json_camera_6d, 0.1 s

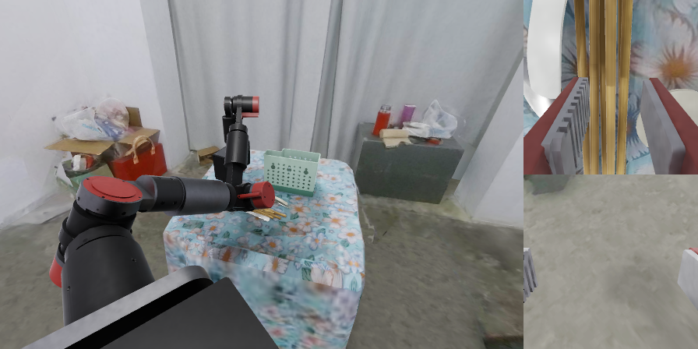R 670 639 339, 56 37 74, 59 44 -68, 70. L -94 46 878, 1 84 54, 52 -47 72, 25. Base. Head 53 31. Camera 550, 1 -86 -51
{"right": {"position": [0.670, 0.639, 0.339], "rotation": [0.578, -0.815, -0.028, 0.590, 0.442, -0.675], "gripper": 0.070}, "left": {"position": [-0.094, 0.046, 0.878], "rotation": [-0.857, -0.273, 0.437, 0.515, -0.466, 0.719], "gripper": 0.025}, "base": [0.000, 0.000, 0.000], "head": [0.917, 0.536]}

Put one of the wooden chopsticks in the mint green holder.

{"right": {"position": [0.670, 0.639, 0.339], "rotation": [0.577, -0.816, -0.027, 0.592, 0.441, -0.675], "gripper": 0.070}, "left": {"position": [-0.096, 0.050, 0.880], "rotation": [-0.859, -0.273, 0.433, 0.512, -0.464, 0.723], "gripper": 0.019}, "base": [0.000, 0.000, 0.000], "head": [0.916, 0.536]}
